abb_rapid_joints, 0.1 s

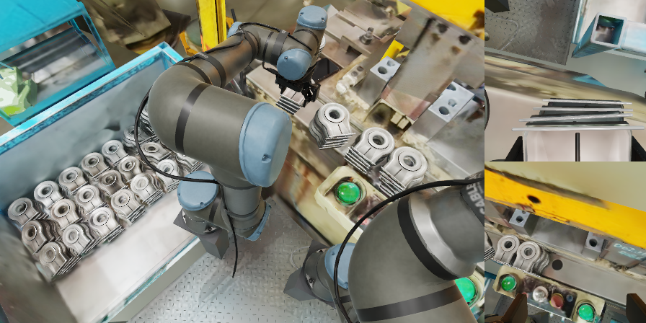R joints -139 -77 -43 -132 111 -45, 147 -451 1026, 49 -1 -87, -2 -100 0, 88. L joints -87 -88 -114 -69 89 190, 450 108 481, -4 0 -100, 13 99 -1, 85. Camera -212 -20 1261, 42 20 -89, 45 -89 1
T_ROB_R: MoveAbsJ [-139.1,-76.7,-42.8,-131.7,110.8,-44.7], vmax, fine, tool0;
T_ROB_R: g_MoveTo 87.6;
T_ROB_L: MoveAbsJ [-87.1,-88.3,-113.8,-68.8,89.0,190.2], vmax, fine, tool0;
T_ROB_L: g_MoveTo 85.1;

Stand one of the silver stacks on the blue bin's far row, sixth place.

T_ROB_L: MoveAbsJ [-86.9,-87.3,-113.1,-70.2,89.0,190.4], vmax, fine, tool0;
T_ROB_L: g_MoveTo 44.5;
